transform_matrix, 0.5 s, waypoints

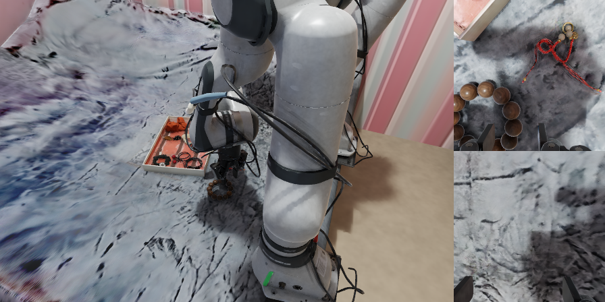R 370 -448 214, 0 0 -100, 11 -99 0, 89. L 245 70 46, -3 1 -100, -51 -86 0, 47. Camera -21 701 767, 30 -69 -66, -91 -40 0
right matrix: 0.994 0.106 0.005 0.370 0.106 -0.994 0.002 -0.448 0.005 -0.002 -1.000 0.214; gripper: 0.089
left matrix: 0.857 -0.515 -0.027 0.245 -0.514 -0.857 0.015 0.070 -0.031 0.001 -1.000 0.046; gripper: 0.047

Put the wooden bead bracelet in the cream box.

right matrix: 0.994 0.106 0.005 0.370 0.106 -0.994 0.002 -0.448 0.005 -0.001 -1.000 0.214
left matrix: 0.876 -0.481 0.028 0.247 -0.481 -0.877 -0.012 0.073 0.030 -0.003 -1.000 0.017; gripper: 0.048
